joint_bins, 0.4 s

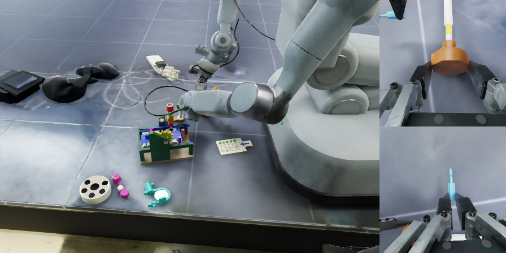R joints -9 32 -94 97 120 17 26, 326 -301 48, 38 5 -92, -24 -96 -15, 9. L joints 32 -83 49 -54 -4 0 41, 280 -208 28, -20 -70 -69, -96 28 -1, 48. Camera 368 863 873, -1 -76 -65, -100 2 0

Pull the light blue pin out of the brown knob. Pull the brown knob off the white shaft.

128 141 128 118 129 127 144 0 128 128 128 128 128 128 128 7
